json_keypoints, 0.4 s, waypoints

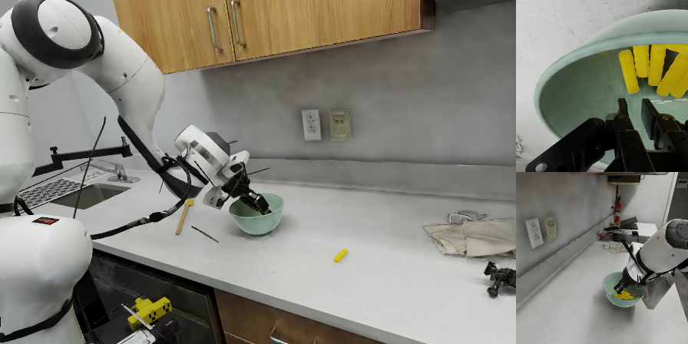R 571 176 51, 49 -27 -83, 13 96 -24, 19. Camera 107 -544 473, 51 80 -31, 81 -57 -15
{"arm": {"points": [511.3, 208.7, 150.1, 568.1, 157.2, 55.7, 573.1, 194.9, 46.3]}}

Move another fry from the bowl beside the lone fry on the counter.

{"arm": {"points": [514.9, 205.6, 136.5, 571.4, 155.0, 41.5, 576.3, 192.6, 32.4]}}
